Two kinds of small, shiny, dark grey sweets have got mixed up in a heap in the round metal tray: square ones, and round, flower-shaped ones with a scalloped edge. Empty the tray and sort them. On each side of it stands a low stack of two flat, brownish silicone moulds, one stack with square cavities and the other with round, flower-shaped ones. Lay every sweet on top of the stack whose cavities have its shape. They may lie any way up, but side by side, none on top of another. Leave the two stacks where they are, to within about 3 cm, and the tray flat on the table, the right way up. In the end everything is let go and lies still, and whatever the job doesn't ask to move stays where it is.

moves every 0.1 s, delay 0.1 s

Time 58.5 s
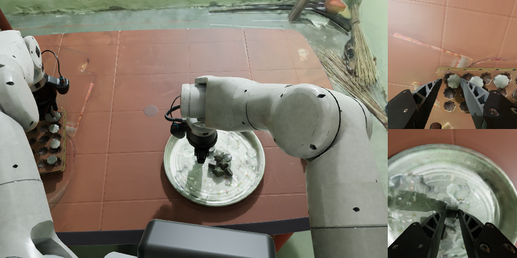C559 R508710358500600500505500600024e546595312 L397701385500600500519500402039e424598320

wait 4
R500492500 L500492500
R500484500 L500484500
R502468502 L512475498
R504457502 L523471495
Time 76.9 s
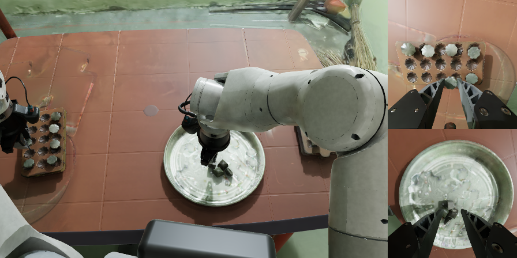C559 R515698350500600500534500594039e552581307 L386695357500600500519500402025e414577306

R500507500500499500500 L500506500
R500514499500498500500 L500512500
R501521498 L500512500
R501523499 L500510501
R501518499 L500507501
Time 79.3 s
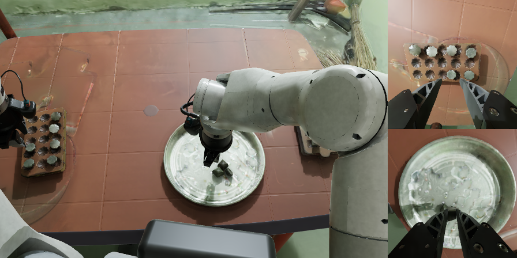C559 R519695350499600500530500595016e555579306 L386686358500600500519500402038e415572303

R563487519500493499490 L500490499
R565497519500492500490 L500497499
R567501519500492500490 L499501498
R567501519500491500490
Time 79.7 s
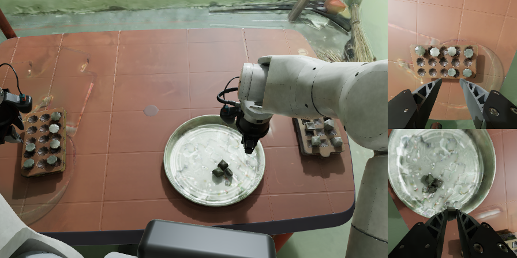C559 R545692357500600500517500599016e565576303 L387684357500600500519500402038e415570301

R567501519500491500490
R568502520501492500490
R567502520501492499490
R566502519500492499490
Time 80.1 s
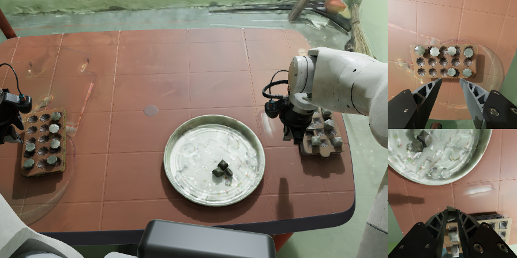C559 R572693364500600500502500600016e574580303 L386684357500600500519500402038e415570301

R556501517500495500490
R549502514500497500490
R533501510
R523501507500499499490
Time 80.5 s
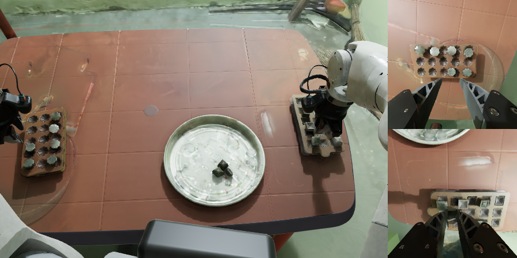C559 R592693369500600500496500600016e580587303 L386684357500600500519500402038e415570301

R510500504
R504500501
hold
hold
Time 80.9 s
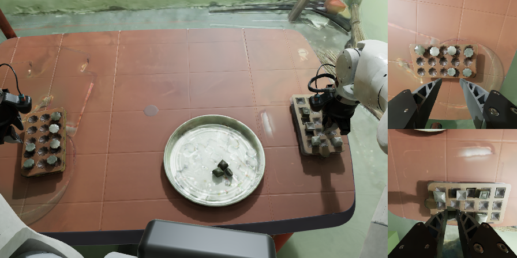C559 R594694370500600500495500600016e581590304 L386684357500600500519500402039e415570301

hold
R501505500
R501511500
R500513500
R500511500
R500508501
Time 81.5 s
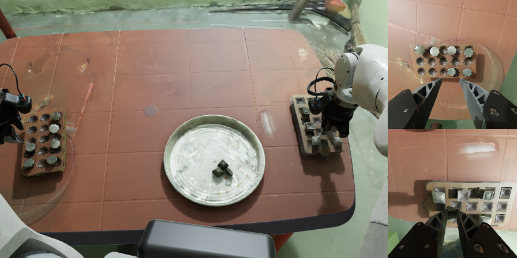C559 R595698370500600499495501600016e581592305 L386684357500600500519500402039e415570301

R499506501
R499503501501500500524
R498501501501500500524
R499500501500500500519
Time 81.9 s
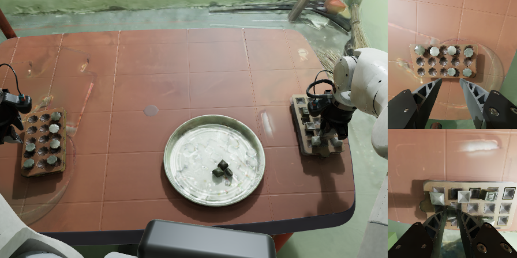C559 R595699370500600500495500600036e581593305 L386684357500600500519500402039e415570301

hold
hold
R498501500
hold
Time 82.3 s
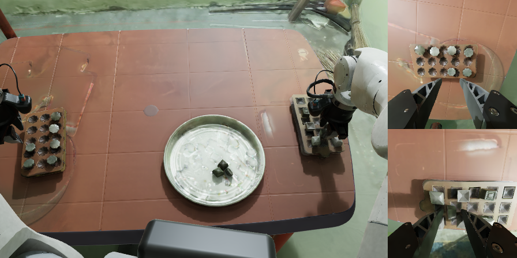C559 R595699370500600500495500600039e581592305 L386684357500600500519500402039e415570301

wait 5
R500492500
R500484500
R488478495
R476478488500502500500
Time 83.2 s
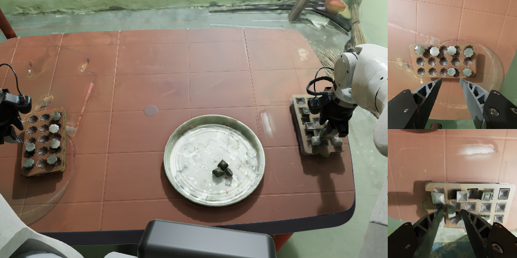C559 R593695370500600500495500600039e579588304 L386684357500600500519500402039e415570301

R455488481500504500500
R442498476500505500500
R435503470499505501500
R436502470500506500500
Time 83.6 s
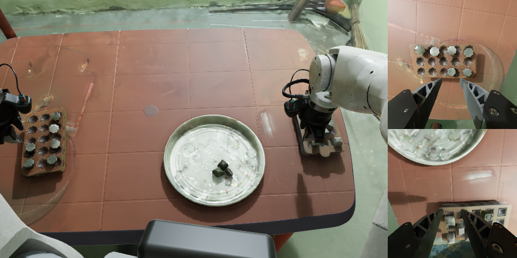C559 R571693361500600500504500600039e574578301 L386684357500600500519500402039e415570301

R437502471500505500500
R437502472499505500500
R446502476499504500500
R453502479500502500500
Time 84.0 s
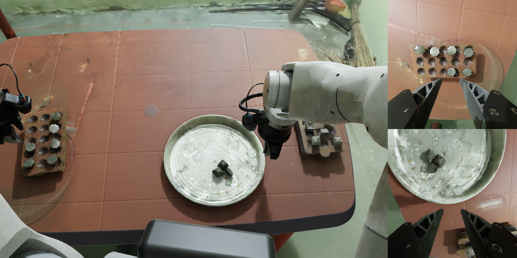C559 R546694351500600500512500599039e567573301 L386684357500600500519500402039e415570301

R469501485
R479500490499500500500
R491500497
R497500499
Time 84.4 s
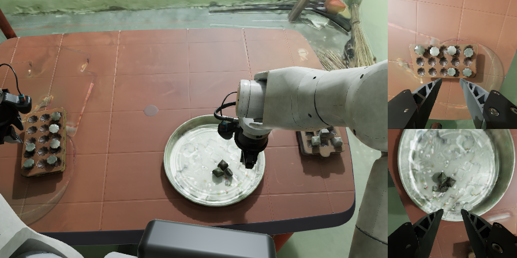C559 R536694347500600500513500599039e563572302 L386684357500600500519500402039e415570301

hold
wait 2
R495502501501510500500
R489504501501519500500
R485505501500524501500
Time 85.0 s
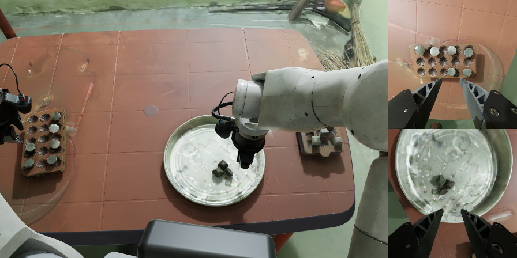C559 R534695347500600500528500596039e563574302 L386684357500600500519500402039e415570301

R485505502500528501500
R486505502500530500500
R487505501500529500500
R487505501500529500500
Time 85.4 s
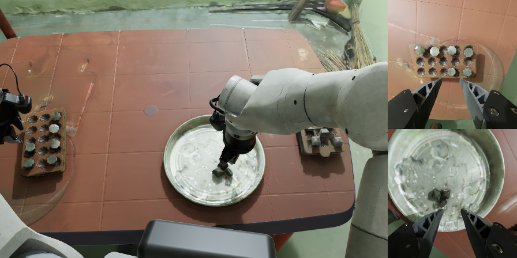C559 R528697348500600500566500575039e561577305 L386684357500600500519500402039e415570301

R487505501500529500500e478499502
R487508502500529500500e474500502
R491510505501529499500
R495518504500517499500
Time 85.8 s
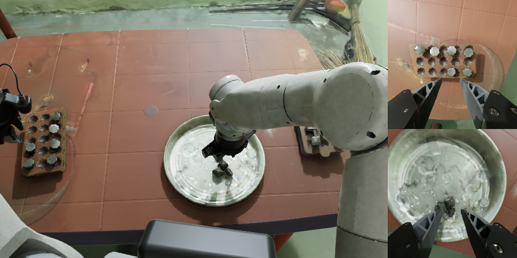C559 R522700348499600500592501538039e555579306 L386684357500600500519500402039e415570301

R498524502500505499500
R500521500
R501514500e508514506
R502509501e511512504
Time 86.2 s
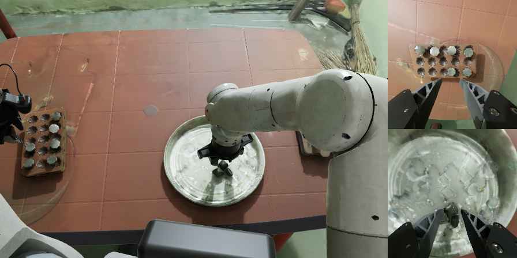C559 R522708348501600500594499535039e553584308 L386684357500600500519500402039e415570301

R499507500
R499503501500500501461
R500501502501500500461
R500500502501500500475
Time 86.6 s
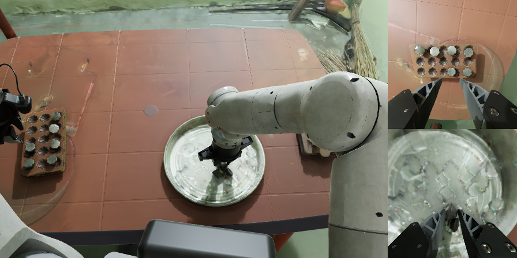C559 R522710348500600500594500534025e555586309 L386684357500600500519500402039e415570301

R500500501500500500476
R500500500500500500476
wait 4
R500493500 L508500499
R500486500 L516501499
R501471502 L533502499
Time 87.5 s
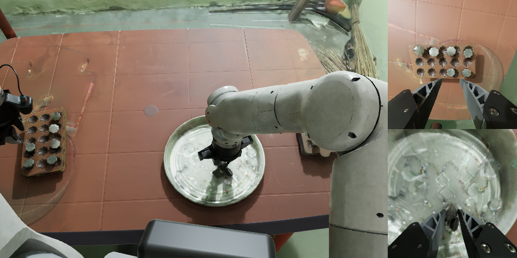C559 R522707348500600500594500534025e556584308 L389684357500600500519500402039e417568301

R503461503 L545503498
R517461518503491500490e521481490 L558504495500502499500
R532466529504483499490e529489492 L566506494500504499500
R541482537505480499490 L571506493499505499500
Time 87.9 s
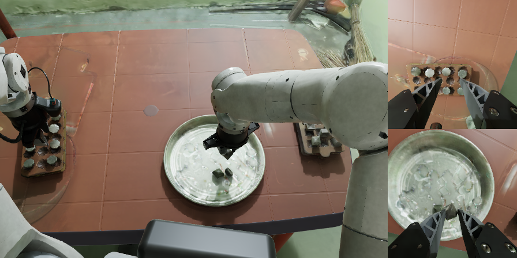C559 R529693353501600502588498547025e562579305 L410686356500600501517501401039e424564302

R544495541507476498490 L570506492499506500500
R545503537506475497490 L570506493500507500500
R542503536505475497490e503505501 L570507492499507500500
R542502535505475496490e495502502 L569507492499507500500
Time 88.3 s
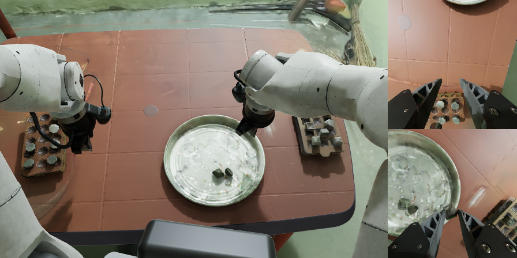C559 R546692369501599512564490576025e570581305 L439688353500600501509501400039e436561304

R546501535506474493490 L569507493499508500500
R545501536506475493490 L568507492499508500500
R545502536506475492490 L568506493500507500500
R548502538506476492490 L568506493500507500500
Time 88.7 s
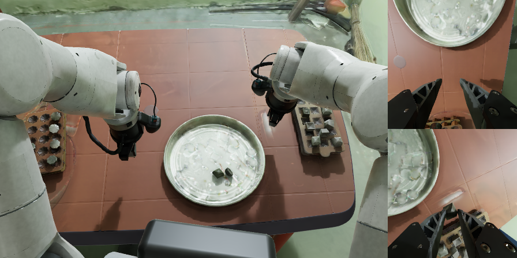C559 R564692384504597523527477594025e570585306 L467691350500600500499500400039e449562307

R549503538505477492490 L569506494500507499500
R545503534504483493490 L568506495500506499500
R539502529503488494490 L567506496500506500500
R527502520502493496490 L558505497500505500500
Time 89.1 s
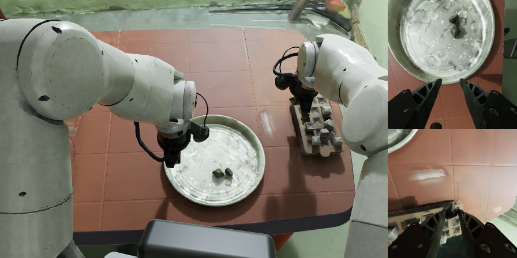C559 R581693398505595529497471596025e571594309 L495693347500600500489500401039e462566310

R519502513501497498490 L550504497500503500500
R510501507 L534502498
R505500503 L524501498500502499500
R502500500 L511501499
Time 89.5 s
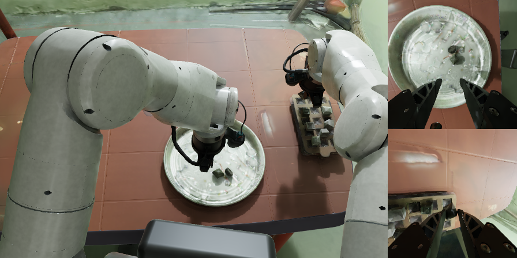C559 R585693401506595530494470595025e571600310 L510694346500600500486500401039e471570311

L504501499
hold
R502499500
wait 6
R504505498 L508502498500493500500
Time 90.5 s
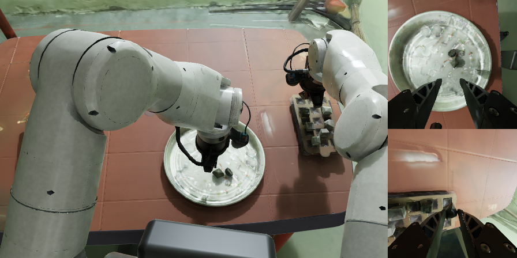C559 R585693401506595530494470595025e571600310 L511694345500600500486500401039e473571311

R508509495 L515505497500487500500
R506513495 L522508497500480500500
R501515497 L524509497500473500500
R498512499 L526512496500471500500
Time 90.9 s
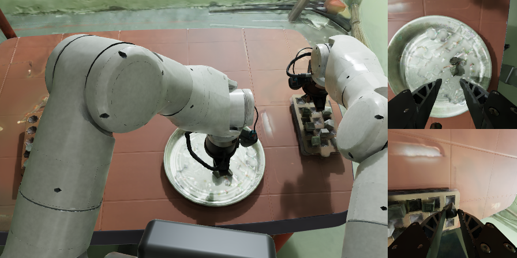C559 R588697400506595530494470595025e572602310 L519697344500600500516500401039e476575313

R498508500 L525515497500471500500e512522508
R498503501500499500516 L516521498500483500500e507524509
R498501501500499500516 L507525500500495500500
R498500501500500500513 L502520500
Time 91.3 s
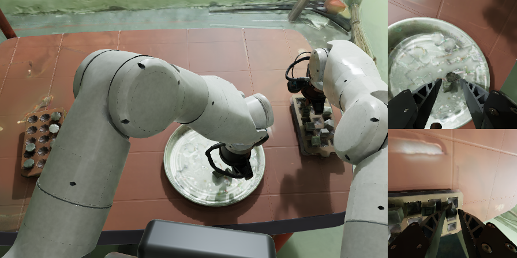C559 R588699400506595530494470595038e572603310 L526706342501600500542499409039e480583315

L499514501
R498501500 L499509502
R498501500 L499507501e495509505
L499503502501500501461e495506504
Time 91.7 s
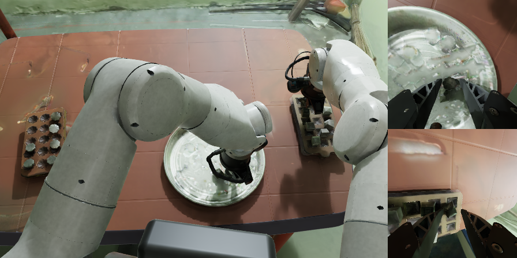C559 R588699400507595530494470595039e572604310 L526710343500600500542500409039e480587317

L499501500500499500461
L500499500500500500474
L499500500500500500475
L499500500500500500475
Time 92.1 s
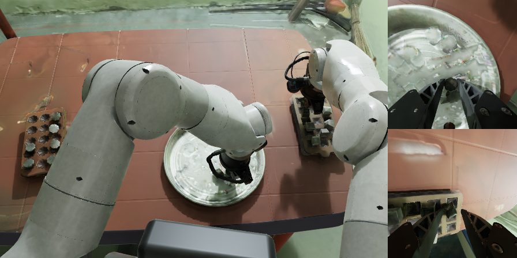C559 R587699400506595530494470595039e572602310 L526710343500600500542500409026e479587317

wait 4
R500492500 L500491500
R500484500 L500483500
R489480490 L498468501
R478481479500503501500 L495457500
R462489465497509503500 L472462505
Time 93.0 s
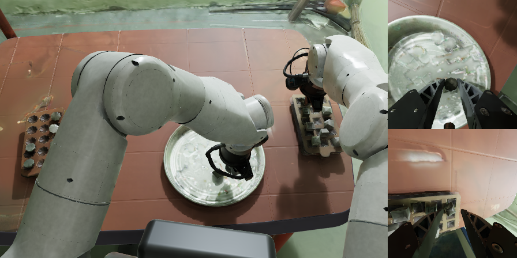C559 R583693396507595530496470595039e571594308 L525698343500600500542500409026e474580316

R452497457495514505500 L449474507500501500490
R445501452493517507500 L433489509499502501490
R446501453493520507500 L432499508499502501490e463484495
R446501454492522506500 L430503508499502501490e465487494
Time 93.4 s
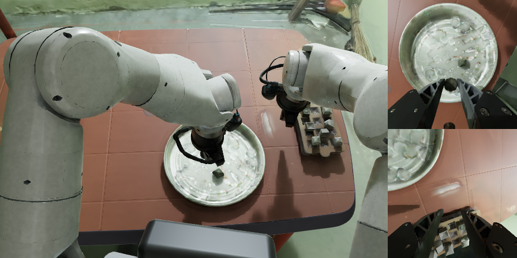C559 R562693378505598520525479595039e570582305 L501692348500600500539500408026e458571314

R445501453492523506500 L430501509500503500490
R445501454492522505500 L430502509500503500490
R446501453492521504500 L431502508499503500490
R447502454493519503500 L431502509499503500490
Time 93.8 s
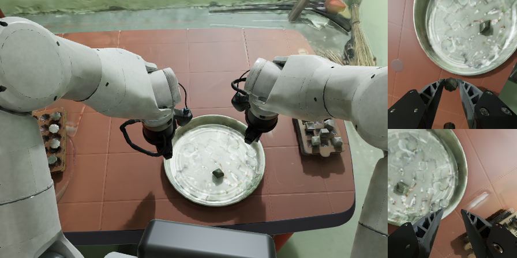C559 R539694359502600507558493581039e566578304 L472693353500600500534500406026e443568312

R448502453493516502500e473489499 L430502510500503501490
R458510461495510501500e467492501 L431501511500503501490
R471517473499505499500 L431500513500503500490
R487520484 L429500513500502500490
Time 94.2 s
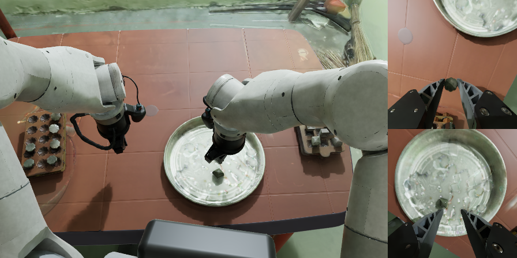C559 R520697344499600501572500569039e558577305 L444694358500600500527499404026e430569309

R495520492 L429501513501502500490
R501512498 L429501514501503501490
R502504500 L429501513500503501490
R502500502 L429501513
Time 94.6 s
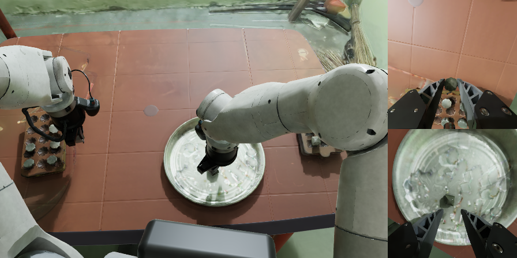C559 R519702342499600500572500569039e555579306 L416695363501600500522499402026e421573308

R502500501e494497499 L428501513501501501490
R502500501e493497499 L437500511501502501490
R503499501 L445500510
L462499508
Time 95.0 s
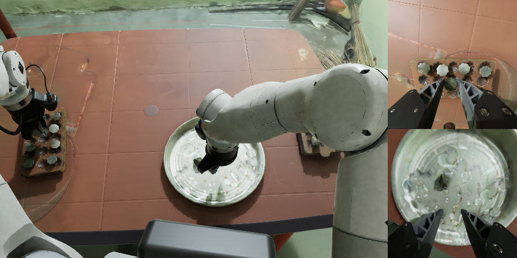C559 R519702342500600500572500569039e554578306 L391695368501600500519500402026e414581309

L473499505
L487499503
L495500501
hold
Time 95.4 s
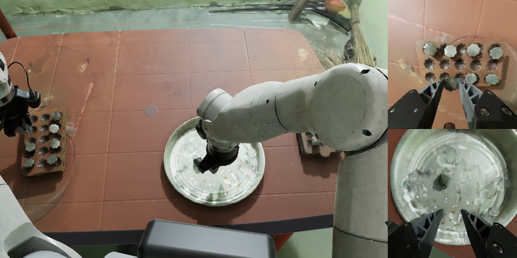C559 R519702342500600500572500569039e553578306 L384695369500600500520500402026e412586309

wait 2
R493500504500504500500 L503505501
R486500508500507500500 L506510502
R475500516500516500500 L504512502
R466501521500525500500 L501511501
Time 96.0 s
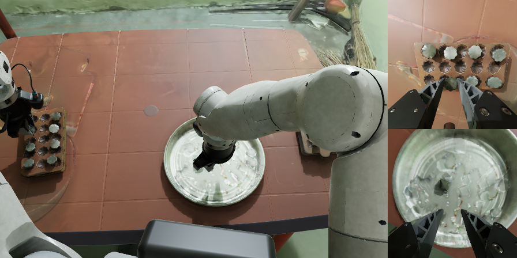C559 R514702345500600499581500558039e549581307 L385699369500600500520500402026e413587310

R472508519501519500500 L500508501
R482515513501511500500 L501506501
R493516506500506499500e504523508 L500503501500501500515
R498513502e511519508 L500501501500501500515
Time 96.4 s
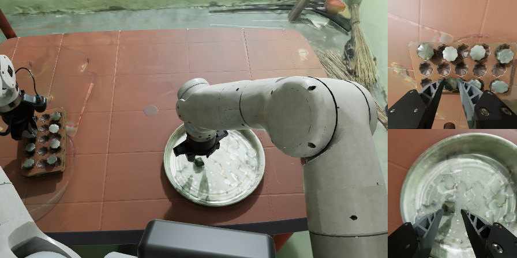C559 R506707351501600501591499541039e543587309 L385701369500600500519500402027e413589311

R498509499 L500500501500500500512
R499507500
R500504502500500500460
R500502501500500500460e505504502
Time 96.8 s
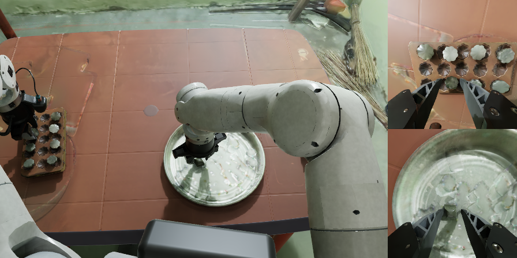C559 R505710351500600500591500540025e545592311 L385701370500600500519500402039e413589311

R500500501500500500475e505502501
R500500500500500501479
R500500500500500500479
R500500500500500500479
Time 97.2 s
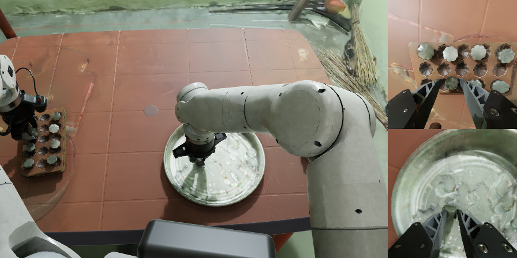C559 R505710351500600500591500540022e546592311 L385701370500600500519500402039e413589311

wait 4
R500492500 L500491500
R500485500 L500483500
R502470502 L499469500
R504459502 L499461498
